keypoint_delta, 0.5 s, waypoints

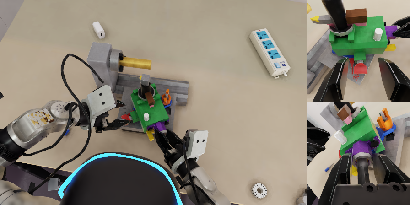R 22 609 229, -50 19 84, 74 60 30, 29. L -76 576 268, 74 59 31, 34 6 -94, 45. Camera 710, 0 89 46, 100 0 0

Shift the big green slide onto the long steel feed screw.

R497501507523516510480481493 L494511498495508491488514499
